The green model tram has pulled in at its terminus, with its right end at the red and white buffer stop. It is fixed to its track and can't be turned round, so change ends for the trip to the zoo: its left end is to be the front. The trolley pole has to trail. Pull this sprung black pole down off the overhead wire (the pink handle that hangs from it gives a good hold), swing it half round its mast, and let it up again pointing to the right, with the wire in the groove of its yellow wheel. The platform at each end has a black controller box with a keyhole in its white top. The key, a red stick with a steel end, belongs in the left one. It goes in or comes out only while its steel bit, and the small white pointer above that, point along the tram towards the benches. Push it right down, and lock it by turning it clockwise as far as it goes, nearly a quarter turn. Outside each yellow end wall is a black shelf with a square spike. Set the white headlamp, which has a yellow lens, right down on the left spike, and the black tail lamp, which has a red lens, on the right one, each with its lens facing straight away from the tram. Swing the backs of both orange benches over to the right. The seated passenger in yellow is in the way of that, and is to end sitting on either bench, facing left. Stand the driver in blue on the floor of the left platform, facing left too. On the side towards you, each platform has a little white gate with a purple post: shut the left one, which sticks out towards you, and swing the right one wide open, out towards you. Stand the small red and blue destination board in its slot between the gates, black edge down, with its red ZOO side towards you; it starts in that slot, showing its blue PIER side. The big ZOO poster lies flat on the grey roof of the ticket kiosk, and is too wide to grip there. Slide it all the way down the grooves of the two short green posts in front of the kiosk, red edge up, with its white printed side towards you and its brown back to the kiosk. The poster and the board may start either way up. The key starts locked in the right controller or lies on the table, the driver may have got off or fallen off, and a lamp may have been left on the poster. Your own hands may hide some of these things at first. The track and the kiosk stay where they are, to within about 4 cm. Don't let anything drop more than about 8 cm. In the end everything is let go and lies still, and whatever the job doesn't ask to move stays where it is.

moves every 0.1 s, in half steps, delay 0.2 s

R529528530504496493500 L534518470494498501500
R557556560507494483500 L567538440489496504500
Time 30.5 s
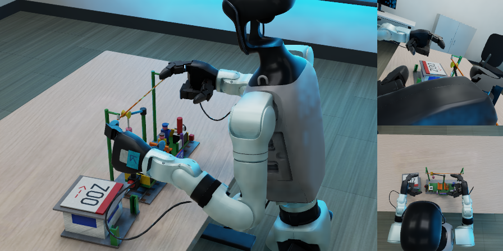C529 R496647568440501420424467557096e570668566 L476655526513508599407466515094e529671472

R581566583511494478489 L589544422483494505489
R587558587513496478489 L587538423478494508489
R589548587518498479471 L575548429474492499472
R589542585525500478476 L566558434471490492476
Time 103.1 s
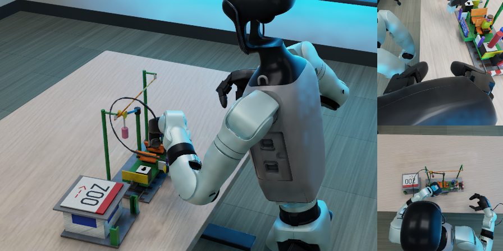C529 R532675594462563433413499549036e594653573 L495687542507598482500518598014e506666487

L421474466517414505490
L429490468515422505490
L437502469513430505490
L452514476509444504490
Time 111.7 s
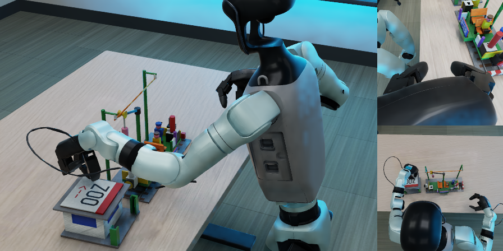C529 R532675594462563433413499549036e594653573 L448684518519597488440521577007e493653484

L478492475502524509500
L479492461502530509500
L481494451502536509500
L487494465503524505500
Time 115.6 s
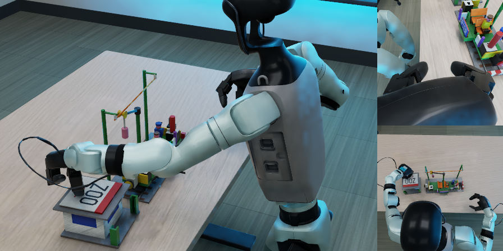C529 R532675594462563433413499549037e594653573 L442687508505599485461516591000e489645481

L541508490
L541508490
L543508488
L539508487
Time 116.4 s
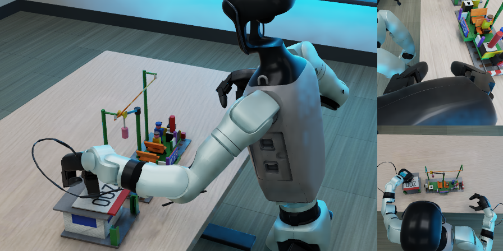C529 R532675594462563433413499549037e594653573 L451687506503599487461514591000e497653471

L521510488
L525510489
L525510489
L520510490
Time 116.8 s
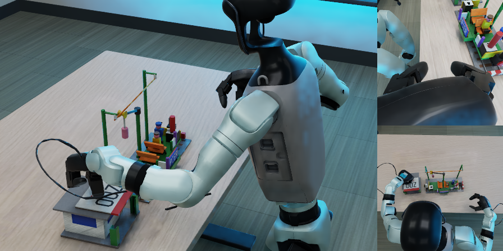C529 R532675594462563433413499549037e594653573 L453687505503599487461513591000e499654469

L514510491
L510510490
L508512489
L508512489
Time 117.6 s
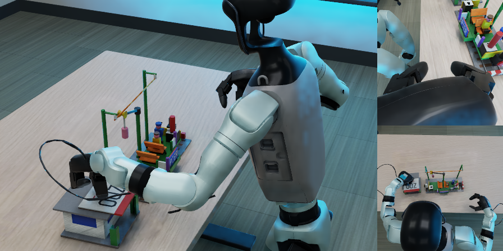C529 R532675594462563433413499549037e594653573 L455687505503599487461513591000e501655468

L512510492
L518510489
L523510488
L523510488
L518510491
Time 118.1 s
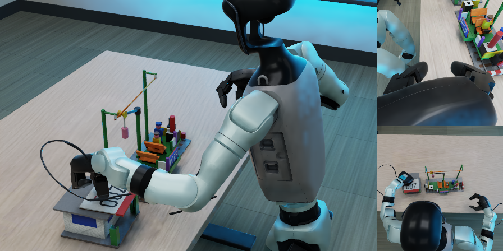C529 R532675594462563433413499549037e594653573 L456687504503599488461513591000e501655467

L513510494
L509510496
L507510495
L507510495
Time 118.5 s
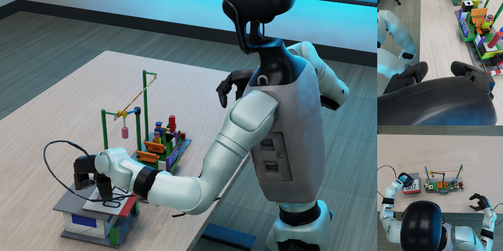C529 R532675594462563433413499549037e594653573 L458687503503599487461513591000e503656466

L507510495
L507510495
L507510495
L507498495
L509486496
L510480500496504499514
L507474507496508501505
L509474518493516505505
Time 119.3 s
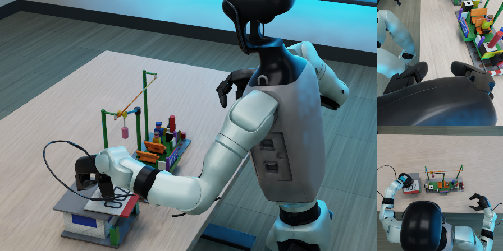C529 R532675594462563433413499549037e594653573 L459687503506599484461517591000e503656466

L514480523489522506505
L529484536476538507505
L542484545465552509505
L551486551458564514511
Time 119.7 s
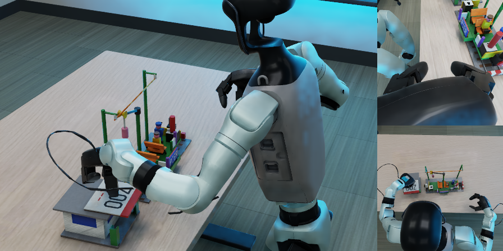C529 R532675594462563433413499549037e594653573 L462685504505597478469522592001e502655466

L559490553456568518511
L558492548457568520517
L555492543459568522515
L543496531465556522517
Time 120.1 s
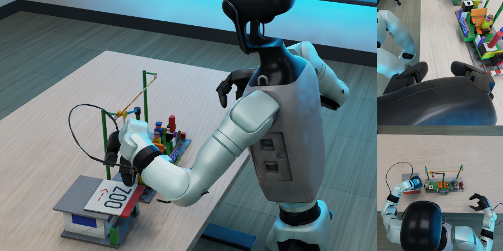C529 R532675594462563433413499549037e594653573 L471682512485588456503545589005e498654471

L536500524472546519514
L528504514474538517514
L524504511474536517511
L519506506474532517511
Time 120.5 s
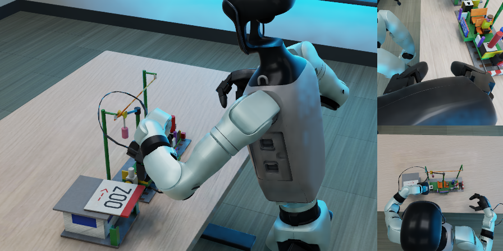C529 R532675594462563433413499549037e594653573 L478682516460575447524564573016e496654476

L518510504474530517509
L515512499472530519508
L511512496469530522507
L508512489466530526506
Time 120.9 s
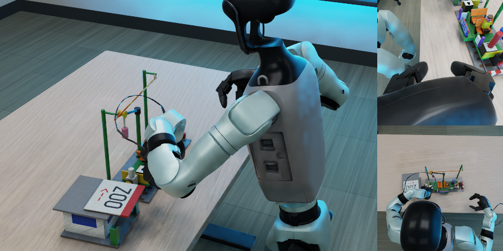C529 R532675594462563433413499549037e594653573 L481683516443561445530578555022e495655479

L507512485462530527505
L506514479455536534505
L505516475450540537505
L501510484466528528505
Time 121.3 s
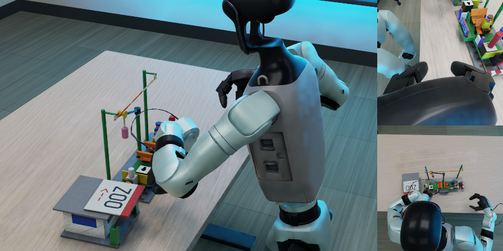C529 R532675594462563433413499549037e594653573 L483686513426540445527591531023e496656481

L501506494483514513505e497496505
L500502502497504504505e493494505
L499500504502500502505
L501500504502500500505
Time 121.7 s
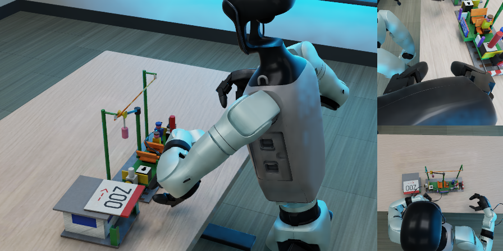C529 R532675594462563433413499549037e594653573 L483687510415520452517598510023e496657483

L499498506502500500505
L499498504502500500505
L499500504502500500505
L502500502502500500505
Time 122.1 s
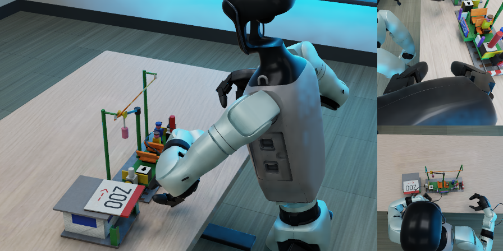C529 R532675594462563433413499549037e594653573 L483687510414519452517598509023e496656483

L500500502500500500505
L500500500500500500505
L500500500500500500505
L500500500500500500505
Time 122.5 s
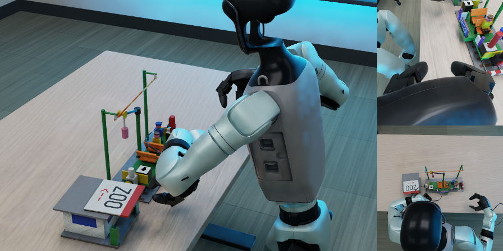C529 R532675594462563433413499549037e594653573 L483687510414519452516598510023e496656483

L500500500500500500505
L482502498500498500505
L466504497500498500505
L466502497500498502505
L468502496500498502505
L473502495500498500505
L469500492500498502505
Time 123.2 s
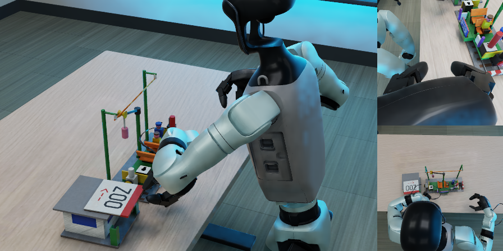C529 R532675594462563433413499549037e594653573 L479688510415520452517598511023e494654483

L477500493500498502505
L481500494500498502505
L481500492500498502505
L480500490500498502505
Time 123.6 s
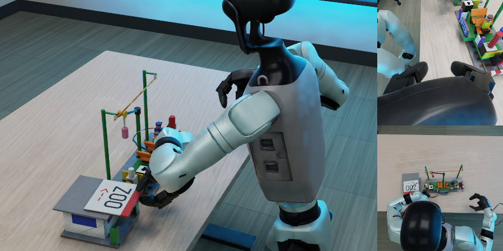C529 R532675594462563433413499549037e594653573 L476688509415520451517598511023e494653482

L480500490500498502505
L481498492500500502505
L487498495500500502505
L491496496500500502505
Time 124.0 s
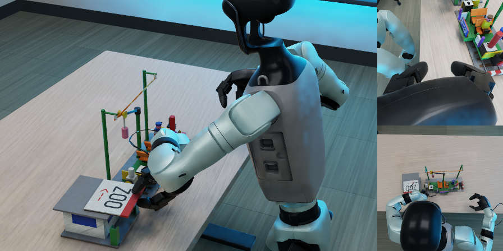C529 R532675594462563433413499549037e594653573 L474689508415520451517598511023e493652481

L494496499500498502505
L494496499500498502505
L496496499500498502505
L496498499500500502505
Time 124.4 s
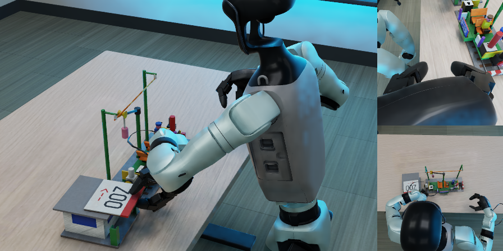C529 R532675594462563433413499549037e594653573 L472689508415520451517598510023e493652481

L498498500500500500505
L498498500500500500505
L498498500500500500505
L498500498500500500505
L498500498500500500505
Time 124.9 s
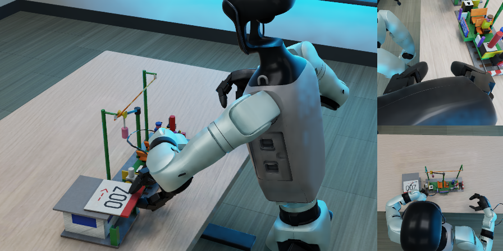C529 R532675594462563433413499549037e594653573 L472688508415519451516598510023e493652481

L500500500500498500505
L500500500500500500505
L500500500500500500505
L502500502500500500505
L502500500500500500505
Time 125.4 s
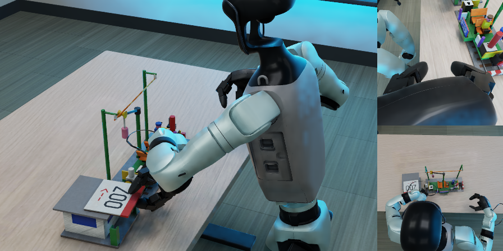C529 R532675594462563433413499549037e594653573 L472688507415519450516598510023e493652481

L500500500500500500505
L502502500500500500505
L502502500500500500505
L500500500500500500475
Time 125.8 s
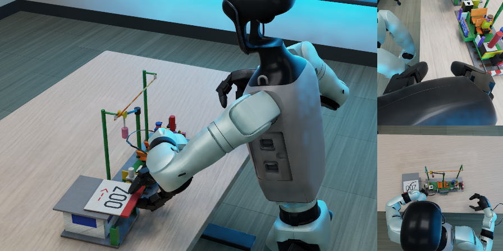C529 R532675594462563433413499549037e594653573 L472688508415519450516598510023e493652481

L502502500500500500475
L500502500500500500484
hold
hold
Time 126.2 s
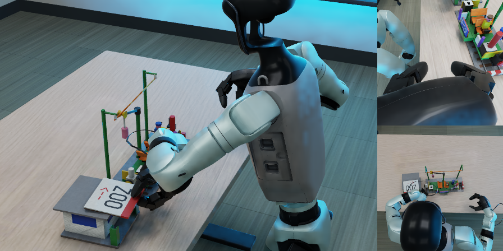C529 R532675594462563433413499549037e594653573 L472688508415519450516598510005e493652481

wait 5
L500488500
L498476500
L498466502
L496460501
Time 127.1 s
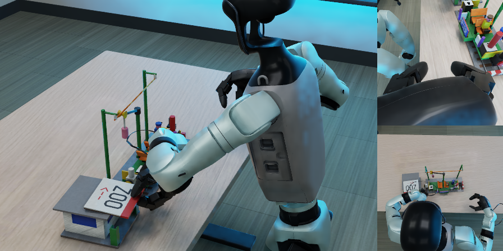C529 R532675594462563433413499549037e594653573 L472688508415519450516598510005e493652481

L498460502
L500462500
L500462500
L500462500
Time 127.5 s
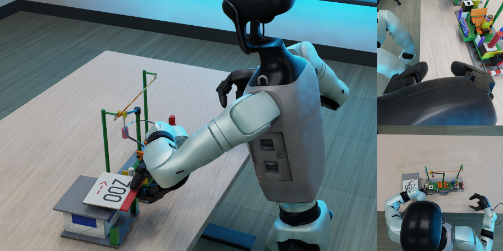C529 R532675594462563433413499549037e594653573 L471683508415519450516598510005e491650481

L500462500506496499498
L502466498508490500498
L505474497523468498498
L507482495535450497498e497486483
